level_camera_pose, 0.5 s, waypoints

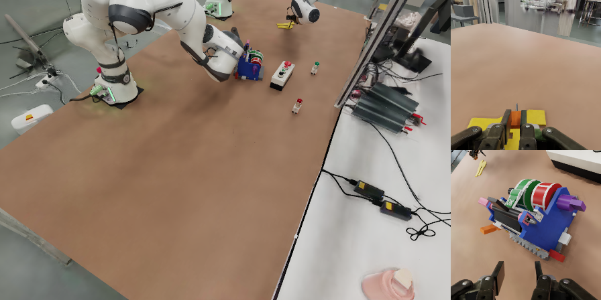R 75 724 1129, 35 68 64, 36 53 -77, 42. L 514 794 1756, -8 45 89, 99 -4 11, 15. Camera 863, 5 80 60, 100 -6 0
R519681532535568564536553423042 L628699689492545589599496511015

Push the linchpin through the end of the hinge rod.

R519681532535568564536554424042 L627697691492545589599498510000
